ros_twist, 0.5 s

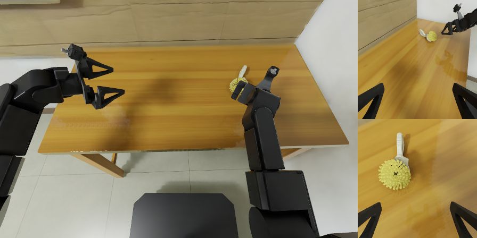R 591 -247 96, 67 -24 -71, -43 -89 -11, 99. L 551 220 221, 46 -80 -38, -87 -50 0, 99. Base. Camera 217 25 578, 49 1 -87, 1 -100 0

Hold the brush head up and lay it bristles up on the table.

right_twist: {linear: {x: 0.000, y: 0.000, z: 0.000}, angular: {x: 0.00, y: 0.00, z: 0.00}}
right_gripper: {position: 0.099}
left_twist: {linear: {x: 0.000, y: 0.000, z: 0.000}, angular: {x: 0.00, y: 0.00, z: 0.00}}
left_gripper: {position: 0.099}
cmd_vel: {linear: {x: 0.046, y: 0.018}, angular: {z: 0.000}}
